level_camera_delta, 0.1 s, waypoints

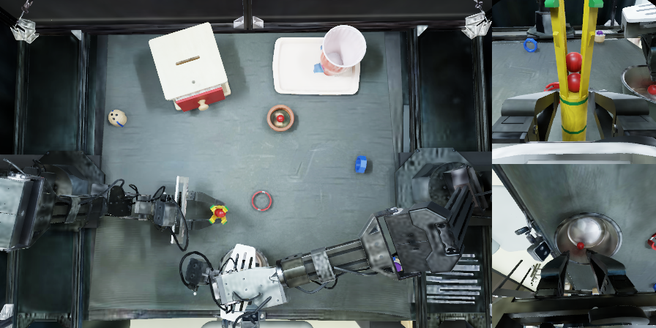R -5 793 -212, 13 97 -18, 23 15 96, 33. L -72 774 -54, 98 16 -9, -9 0 -100, 29. Camera 849, -1 100 8, 100 1 0

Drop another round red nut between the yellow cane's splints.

R500500500500500499501 L499502499500500500471
